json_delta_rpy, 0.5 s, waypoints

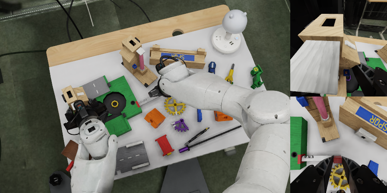R 465 -219 70, 25 3 -97, 20 -98 2, 22. L 470 96 133, 74 19 -64, 24 -97 -1, 58. Camera 83 -37 1230, 31 -8 -95, -26 -96 0

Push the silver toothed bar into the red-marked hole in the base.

{"right": {"position": {"x": -4.9, "y": 20.0, "z": 0.0}, "rotation": {"roll": 0.9, "pitch": 0.2, "yaw": 0.5}, "grip": 0.00}, "left": {"position": {"x": 0.9, "y": -4.4, "z": 0.0}, "rotation": {"roll": -0.4, "pitch": -0.1, "yaw": -0.3}, "grip": 0.21}}
